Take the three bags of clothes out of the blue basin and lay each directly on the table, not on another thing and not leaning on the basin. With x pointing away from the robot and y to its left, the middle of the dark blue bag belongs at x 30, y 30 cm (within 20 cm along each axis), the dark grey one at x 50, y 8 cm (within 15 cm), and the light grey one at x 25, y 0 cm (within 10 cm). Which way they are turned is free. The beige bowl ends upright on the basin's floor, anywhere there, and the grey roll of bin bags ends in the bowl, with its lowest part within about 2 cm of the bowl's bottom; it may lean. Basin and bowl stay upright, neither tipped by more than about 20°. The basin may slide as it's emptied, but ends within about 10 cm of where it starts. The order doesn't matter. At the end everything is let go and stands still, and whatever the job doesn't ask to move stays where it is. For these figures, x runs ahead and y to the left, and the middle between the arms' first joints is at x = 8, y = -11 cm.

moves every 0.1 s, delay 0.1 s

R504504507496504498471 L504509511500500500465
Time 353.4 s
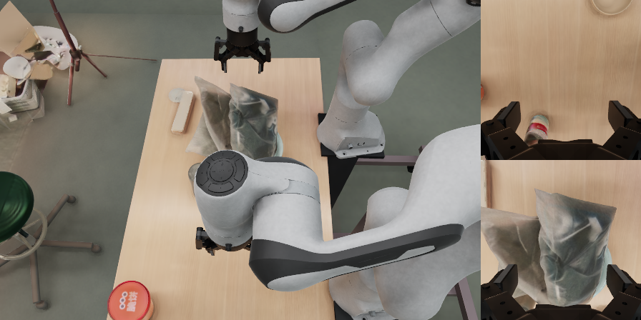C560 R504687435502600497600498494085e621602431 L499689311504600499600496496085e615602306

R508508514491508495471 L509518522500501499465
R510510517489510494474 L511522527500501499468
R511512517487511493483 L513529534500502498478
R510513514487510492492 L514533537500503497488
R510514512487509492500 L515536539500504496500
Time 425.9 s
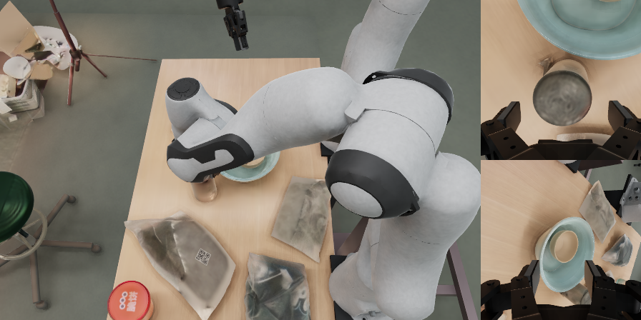C560 R504693465526574438529433432044e576595443 L474727382501600501585500448085e551600321

hold
L500513500
L500526500499499501500
L500538500
L499546500
L497544501
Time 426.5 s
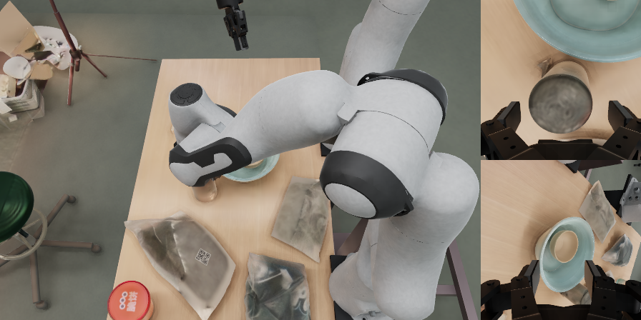C560 R504693465526574438529433432044e576595443 L474732382500600501585501448085e549601321

L496538502
L496526503
L495517503
L494509503
L494505503
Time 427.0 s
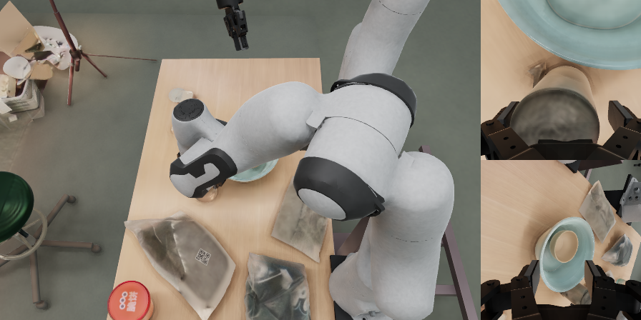C560 R504693465526574438529433432044e576595443 L475743381501600501585500448085e542605322

L494504502498499501460
L494504502498499501460
L494504502498499501460
L494504502498499501460
L496505501498499501460
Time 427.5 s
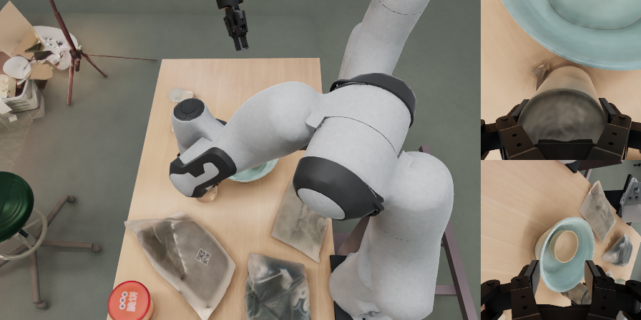C560 R504693465526574438529433432044e576595443 L474743382500600501585501448061e541605323

L496505501499499500460
L496505501499499500460
L497505500499500500460
L497504500
L498504500
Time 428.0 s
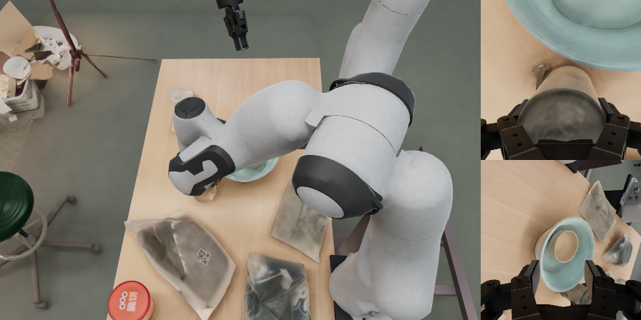C560 R504693465526574438529433432044e576595443 L474743382499600500586501449061e541605323

L498504500
L498504500
L498491500
L499479500
L500459500
L503441500
L509423501
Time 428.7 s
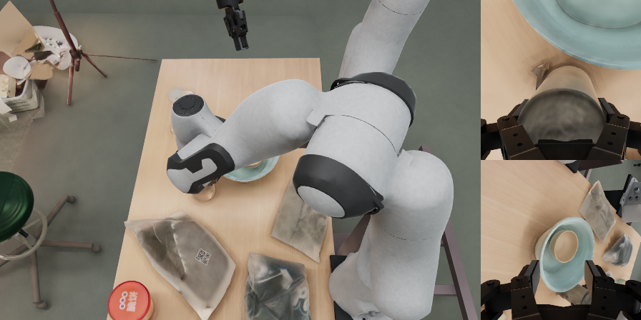C560 R504693465526574438529433432044e576595443 L473740383499600500586501449061e543604323

L515413500
L516431498
L527437501
L537442505
L547455511
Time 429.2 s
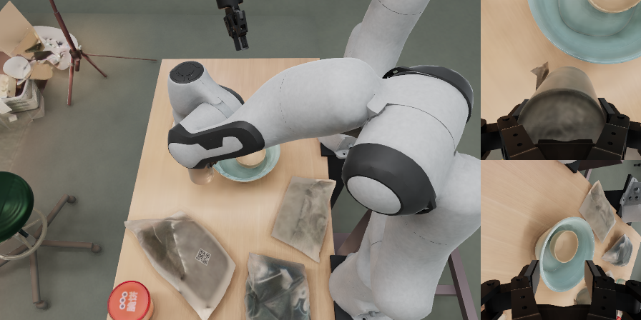C560 R504693465526574438529433432044e576595443 L476716385498600500587501450061e559598321

L553466516
L555476517
L554491517
L552500517
L550506518
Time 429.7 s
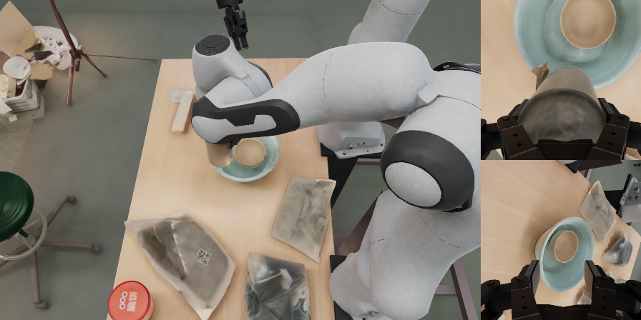C560 R504693465526574438529433432044e576595443 L489709394499600500585501448061e569595320

L545513520
L540517522
L534519522
L525516516
L517518512
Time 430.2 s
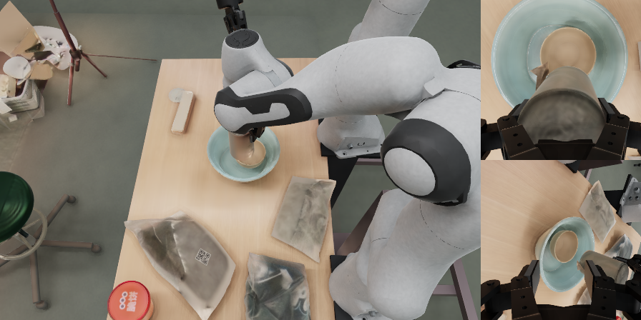C560 R504693465526574438529433432044e576595443 L505715403500600499585499448061e570596322

L511518508
L508518507
L508517506
L507514506
L507511505
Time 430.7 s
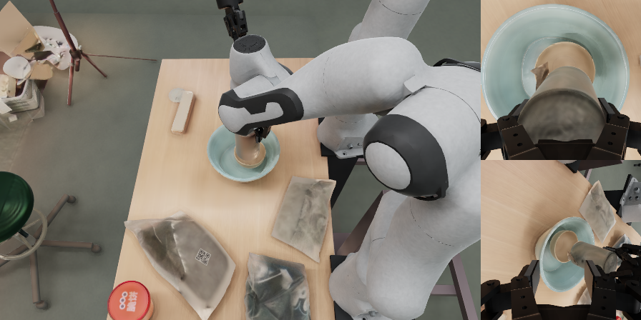C560 R504693465526574438529433432044e576595443 L508722406501600499586499449061e566597324

L506508504
L506507504
L506507504
L506506504
L505504502
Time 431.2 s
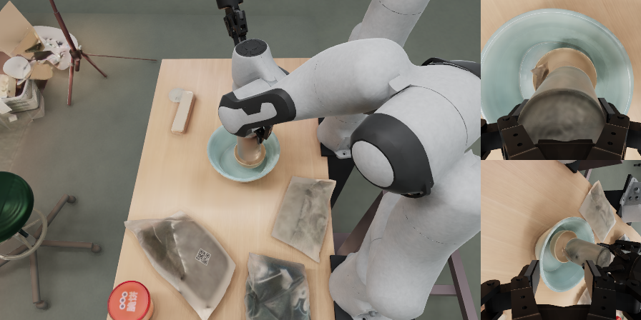C560 R504693465526574438529433432044e576595443 L509725408501600499586499449061e563597325

L504501501
L503499500
L503498500
L503497500
L503497499
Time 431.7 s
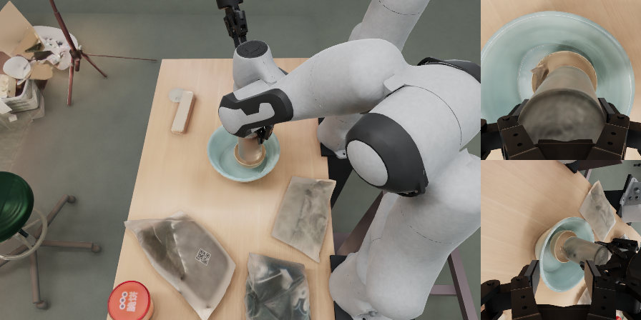C560 R504693465526574438529433432044e576595443 L509726408501600500586499449061e562598326

L502498498
L500498497
L499498496
L499497496
L499498497
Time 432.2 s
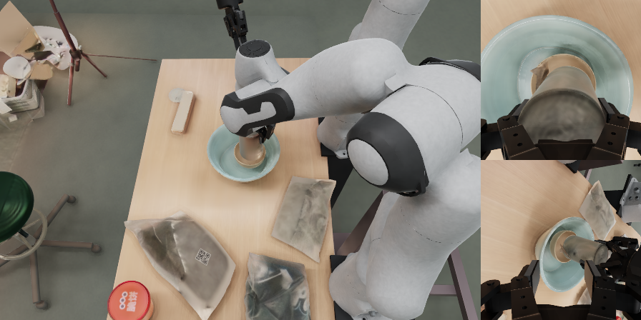C560 R504693465526574438529433432044e576595443 L510726408500600500586500448061e563598326

L499498498
hold
hold
hold
hold
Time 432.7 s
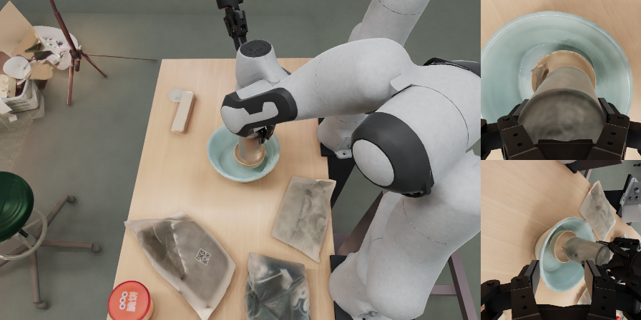C560 R504693465526574438529433432044e576595443 L510725408499600500586501449061e564597325

L502508502505500502490
L503515503511500505490
L504523502509500505490
L505528498506500503490
L503527498
L501527502
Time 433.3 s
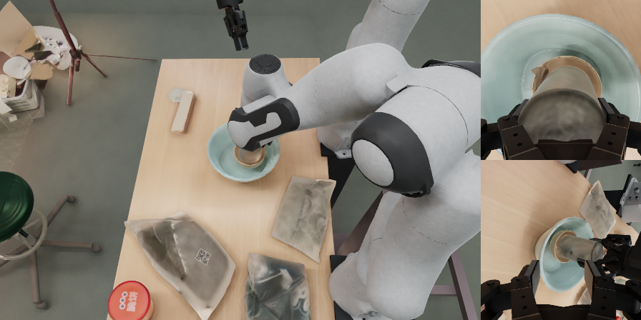C560 R504693465526574438529433432044e576595443 L511731408493599508585510448061e563597326

L499523504
L498520505
L498514505
L499510505
L499507505500499498524
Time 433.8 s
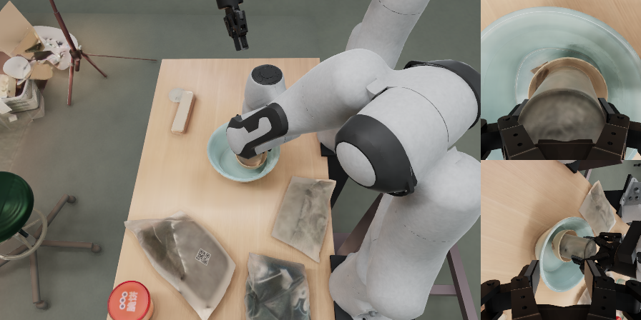C560 R504693465526574438529433432044e576595443 L511736407493599509585511449061e559599327

L499506505500499498524
L499506505500499498524
L499506505500500498517
L499506505500500498508
L500505505
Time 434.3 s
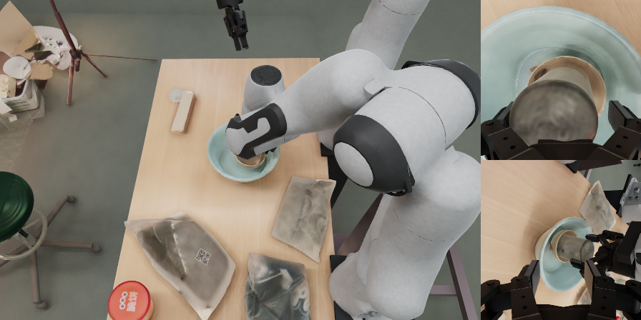C560 R504693465526574438529433432044e576595443 L511737408493599509585510449085e558599327

L500504503
L501503501
hold
hold
L500498499
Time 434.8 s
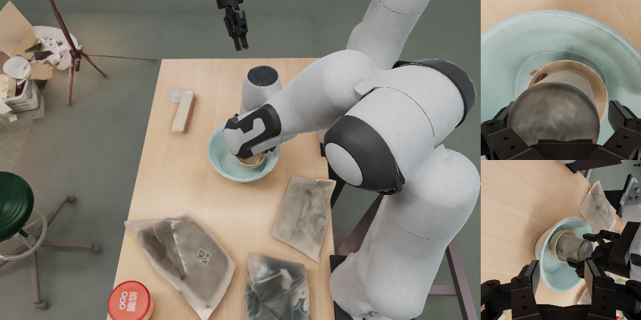C560 R504693465526574438529433432044e576595443 L511738409495599509586509449085e556600328

L500498499
L500486499
L500474499
L500453498
L501436496
L500424488
L499420481
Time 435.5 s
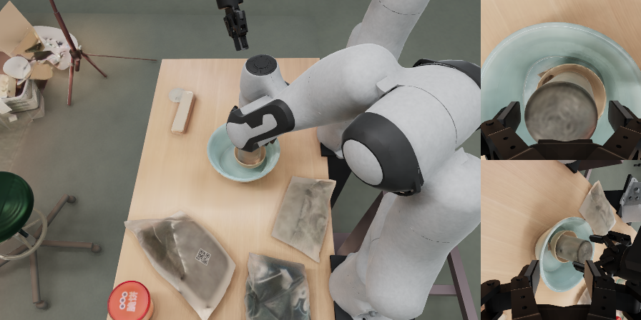C560 R504693465526574438529433432044e576595443 L510726411496599510586509450085e566597325

L498421469
L498424460
L496430452
L496434450
L501455463
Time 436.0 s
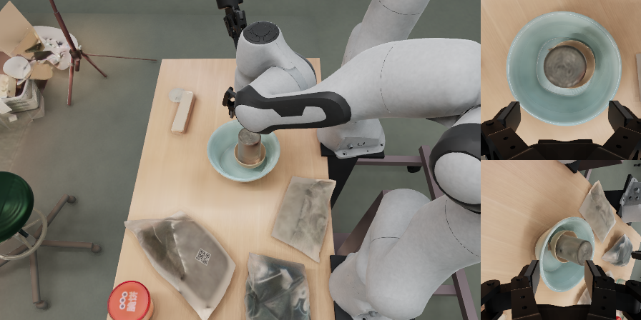C560 R504693465526574438529433432044e576595443 L506701401494599508586509450085e586595317

L506474478
L510491490
L512501496500502498500
L511504496500502498500
L508503496
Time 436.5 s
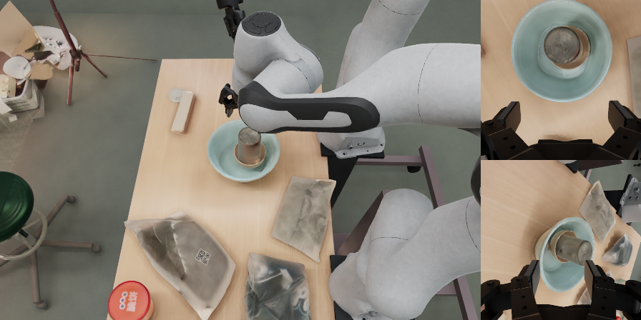C560 R504693465526574438529433432044e576595443 L506692395493599508586510450085e595595312

L505500496
L502498497
L501497499
L500498499
hold
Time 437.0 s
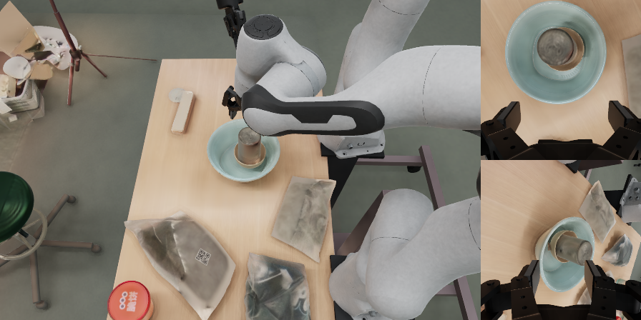C560 R504693465526574438529433432044e576595443 L508692394494599509585509449085e596596312

hold
L498501500
L498501500
L498501501
hold
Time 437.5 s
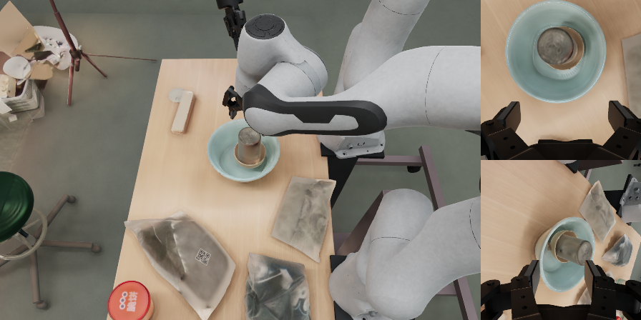C560 R504693465526574438529433432044e576595443 L507692393494599508585510449085e597596312

hold
hold
hold
hold
hold
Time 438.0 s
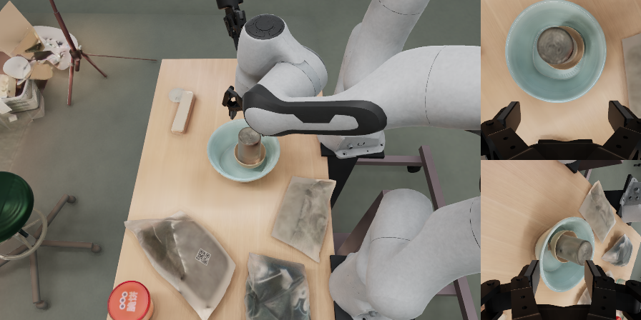C560 R504693465526574438529433432044e576595443 L507692393494599508585510449085e597596312

hold
hold
hold
hold
L499499501
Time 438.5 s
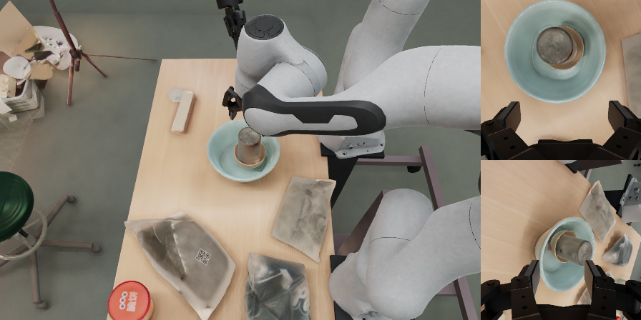C560 R504693465526574438529433432044e576595443 L508693393494599508586509449085e597596312

L499499501
L499499501
hold
hold
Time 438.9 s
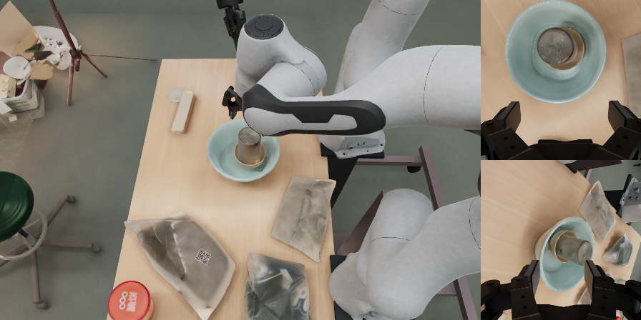C560 R504693465526574438529433432044e576595443 L507693394494599508585509449085e597596312

hold
hold
hold
hold
hold
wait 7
done
